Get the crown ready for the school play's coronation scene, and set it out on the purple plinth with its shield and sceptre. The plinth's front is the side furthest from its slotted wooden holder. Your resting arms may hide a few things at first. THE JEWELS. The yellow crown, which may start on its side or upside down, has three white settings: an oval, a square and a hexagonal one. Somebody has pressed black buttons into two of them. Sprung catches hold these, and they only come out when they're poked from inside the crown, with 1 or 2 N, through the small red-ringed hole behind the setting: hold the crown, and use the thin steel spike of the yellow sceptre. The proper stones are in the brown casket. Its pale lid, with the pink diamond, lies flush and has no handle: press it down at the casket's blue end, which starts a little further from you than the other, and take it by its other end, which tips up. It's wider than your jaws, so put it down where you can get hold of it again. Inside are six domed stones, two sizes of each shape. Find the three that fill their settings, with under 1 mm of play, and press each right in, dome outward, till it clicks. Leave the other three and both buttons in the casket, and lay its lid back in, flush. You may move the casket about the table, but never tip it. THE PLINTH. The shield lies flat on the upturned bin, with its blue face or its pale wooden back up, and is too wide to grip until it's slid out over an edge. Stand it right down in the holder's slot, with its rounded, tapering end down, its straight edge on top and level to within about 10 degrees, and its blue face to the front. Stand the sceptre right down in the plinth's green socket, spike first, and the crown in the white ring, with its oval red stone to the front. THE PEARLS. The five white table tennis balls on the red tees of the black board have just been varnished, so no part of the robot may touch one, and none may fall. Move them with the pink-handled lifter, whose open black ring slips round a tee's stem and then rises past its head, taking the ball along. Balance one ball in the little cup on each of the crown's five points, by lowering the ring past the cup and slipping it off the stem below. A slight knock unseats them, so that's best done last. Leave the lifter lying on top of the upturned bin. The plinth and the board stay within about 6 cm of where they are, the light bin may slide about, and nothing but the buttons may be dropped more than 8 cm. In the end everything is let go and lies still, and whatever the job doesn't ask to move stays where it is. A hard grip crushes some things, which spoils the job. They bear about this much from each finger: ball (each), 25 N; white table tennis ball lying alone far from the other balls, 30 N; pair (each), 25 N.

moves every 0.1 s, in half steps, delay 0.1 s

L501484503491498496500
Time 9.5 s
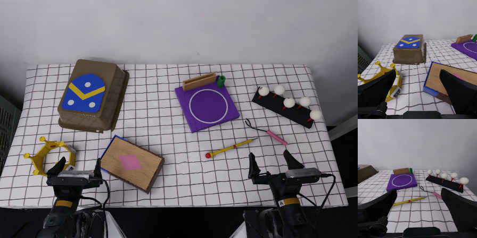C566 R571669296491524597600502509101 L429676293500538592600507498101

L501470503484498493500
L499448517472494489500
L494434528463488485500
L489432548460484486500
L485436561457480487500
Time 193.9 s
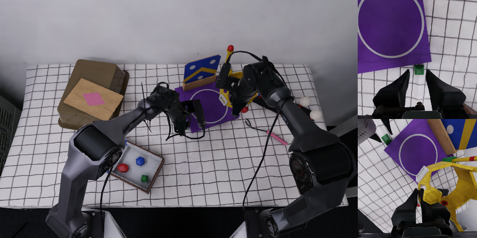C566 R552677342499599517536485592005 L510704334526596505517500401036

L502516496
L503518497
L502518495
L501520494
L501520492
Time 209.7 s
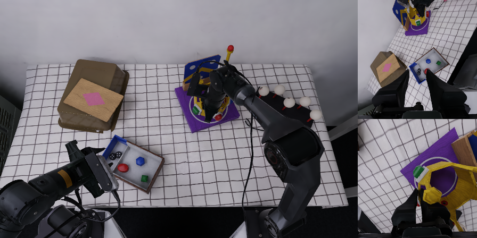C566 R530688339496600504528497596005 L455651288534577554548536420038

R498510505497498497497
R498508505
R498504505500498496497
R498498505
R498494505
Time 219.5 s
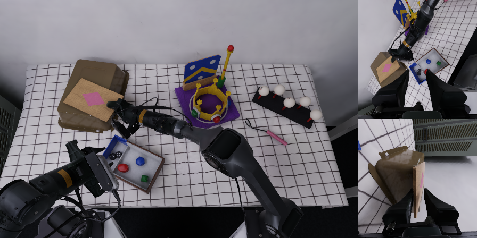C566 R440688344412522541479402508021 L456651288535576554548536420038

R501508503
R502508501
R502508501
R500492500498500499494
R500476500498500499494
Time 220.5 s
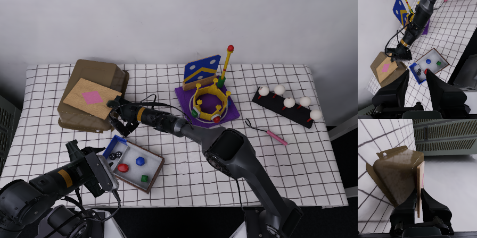C566 R440683345413525542477403511006 L456651288535576554548536420038

R497468501503500503494
R500484500
R502494501
R502494501
R502482501
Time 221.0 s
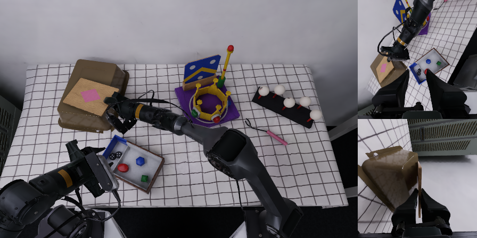C566 R439679345412524542478403510005 L456651288535576554548536420038

R503470499
R502474501
R500476500
R498478499
R498478499
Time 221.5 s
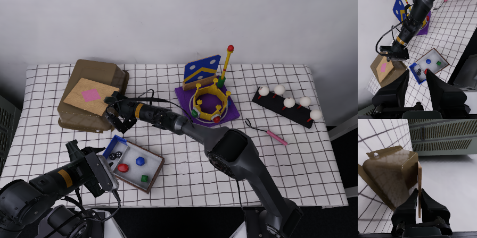C566 R440679345413525542477403511005 L456651288535576554548536420038

R498478499
R498478499
R498482499
R498486499
R498492499
R498494499
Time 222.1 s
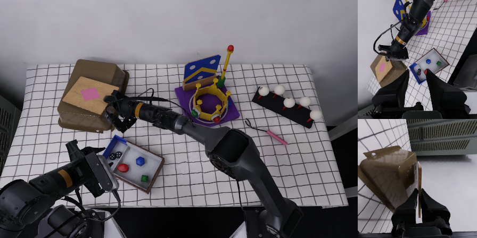C566 R440677345413524542478403510005 L456651288535576554548536420038

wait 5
R510478487499500502496
R522458475499502506496
R538442445499502508496
R547438420498504510496
R548458414497504507496
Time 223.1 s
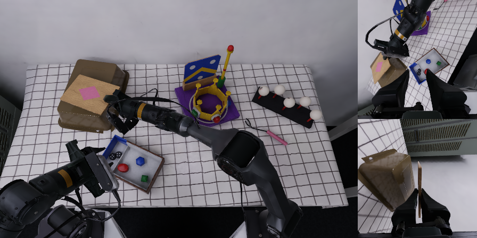C566 R444666338412521543482402510005 L456651288535576554548536420038

R542478416496502505496
R542492422495502502497
R530504452
R532510453497502497496
R538514445495502496496
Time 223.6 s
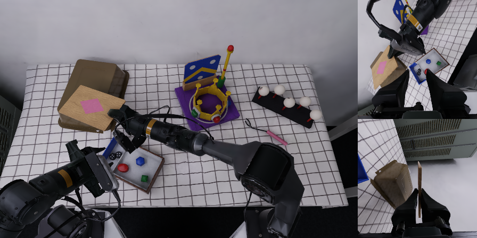C566 R451661323411519542485402512005 L456651288535576554548536420038

R545518430495502496496
R532516449
R537520453498504495496
R545526450497504492496
R552532438497502492496
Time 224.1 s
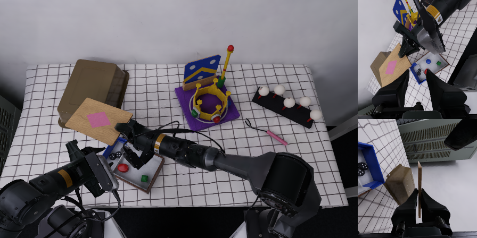C566 R460662309412522542482403515005 L456651288535576554548536420038

R538528456496502494496
R539530456499502493496
R547534453498502490496
R556542444499502488496
R542536460498502490497
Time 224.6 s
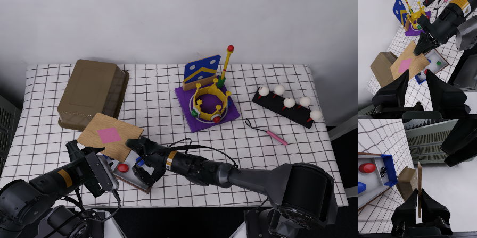C566 R468666298413527542478404516005 L456651288535576554548536420038

R543538462500500489496
R549542459499500487496
R555548450500500485496
R543542462499500487496
R539540472500500489496
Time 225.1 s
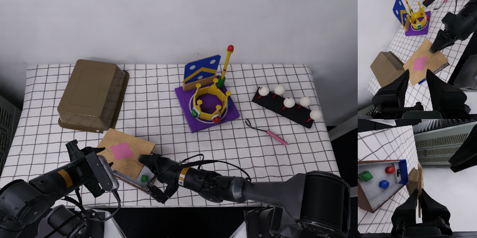C566 R476671289415532541472405516005 L456651288535576554548536420038

R535538476500500489496
R534540478500500489497
R531538481500500489496
R526534486501500492496
R519524491501500494496
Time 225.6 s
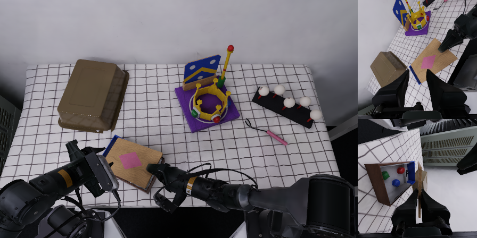C566 R481676284416536540468407516005 L456651288535576554548536420038

R515524496
R514528498
R514532498
R514538498501502494496
R514542498499502493496
